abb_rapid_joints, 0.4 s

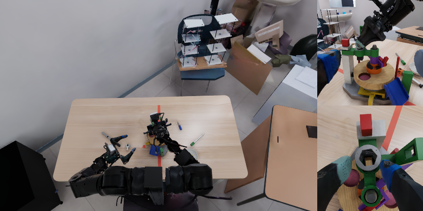R joints 24 5 -41 87 12 -24 -58, 371 18 175, 66 21 -72, 31 -95 1, 37. L joints -4 -59 51 72 -24 -27 -71, 243 152 222, 54 -82 19, -84 -54 1, 83. Camera -131 -18 1224, 52 1 -86, -2 -100 -2
T_ROB_R: MoveAbsJ [24.4,5.0,-41.2,87.3,12.3,-23.7,-58.4], vmax, fine, tool0;
T_ROB_R: g_MoveTo 36.8;
T_ROB_L: MoveAbsJ [-3.7,-58.8,51.4,72.2,-24.1,-26.7,-71.1], vmax, fine, tool0;
T_ROB_L: g_MoveTo 82.8;

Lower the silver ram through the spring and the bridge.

T_ROB_R: MoveAbsJ [24.4,5.1,-41.4,87.5,11.7,-23.9,-57.5], vmax, fine, tool0;
T_ROB_R: g_MoveTo 36.4;
T_ROB_L: g_MoveTo 83.2;
